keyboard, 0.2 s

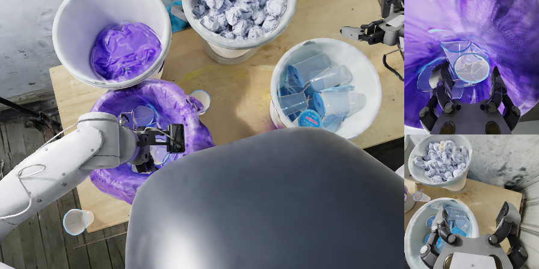R 371 628 378, -48 58 66, 81 2 58, 118. L -127 782 71, 29 96 1, 8 -1 -100, 87. Camera 957, 0 99 15, 100 0 0

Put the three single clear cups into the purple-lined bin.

R> a32 f4 s10 e1 j1 x6 L> a17 r23 s2 q4 l2 z2
